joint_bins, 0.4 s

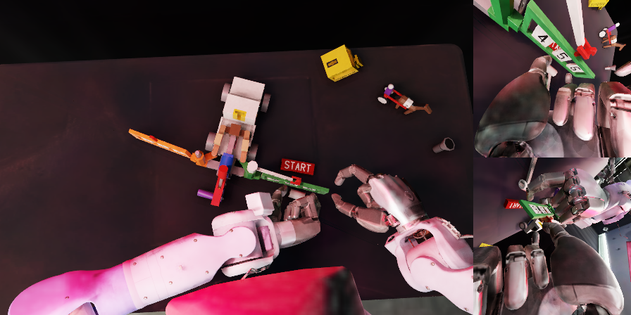R joints 24 -86 22 124 -81 -42 -6, 322 -188 128, 30 69 -66, -92 38 -2, 18, tips -49 -75 197, -45 -100 196, -28 -75 101, -8 -76 93, 11 -84 84. L joints 45 -24 7 100 130 -8 21, 332 -122 57, 81 -34 -48, -39 -92 0, 48, tips -53 66 198, -51 125 197, -28 79 97, -7 80 91, 12 87 82. Camera 240 24 946, 20 -2 -98, -11 -99 0

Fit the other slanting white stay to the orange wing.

128 128 128 128 128 128 128 53 128 128 128 128 128 128 128 128 128 128 128 128 128 128 128 126 129 129 126 126 127 128 132 128 128 128 128 128 128 128 128 128 128 128 128 128 128 128
